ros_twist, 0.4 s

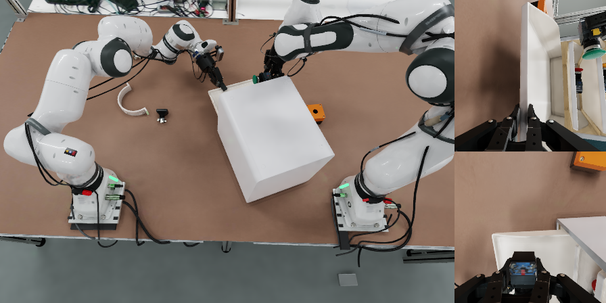R 434 -153 189, -4 20 -98, -94 -33 -3, 39. L 448 31 85, -75 -59 -31, -27 -15 95, 15. Camera -303 7 1066, 41 0 -91, 3 -100 1

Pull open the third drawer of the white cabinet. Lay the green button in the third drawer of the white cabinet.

right_twist: {linear: {x: -0.012, y: 0.083, z: -0.099}, angular: {x: 0.01, y: 0.00, z: 0.09}}
right_gripper: {position: 0.000}
left_twist: {linear: {x: 0.000, y: 0.000, z: 0.000}, angular: {x: 0.00, y: 0.00, z: 0.00}}
left_gripper: {position: 0.000}
